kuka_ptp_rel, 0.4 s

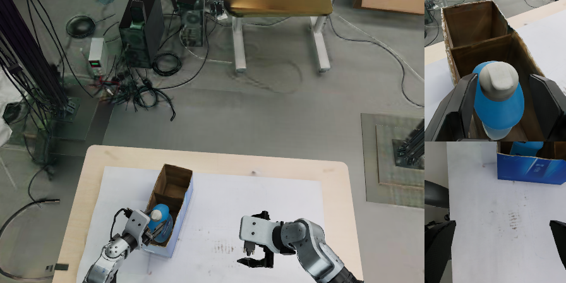R joints -135 -83 96 -13 77 37 61, 251 -65 357, 4 64 -77, 100 -8 -1, 81. L joints -16 60 -4 -14 -52 30 -15, 334 173 188, 76 -48 -44, -52 -85 2, 47. Camera 60 4 1161, 49 3 -87, 10 -100 2

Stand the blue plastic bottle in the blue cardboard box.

R: GRIP(81.8)
L: PTP_REL {A1 14.51, A2 7.82, A3 15.38, A4 -9.19, A5 -8.65, A6 1.42, A7 -0.89}
L: GRIP(57.7)
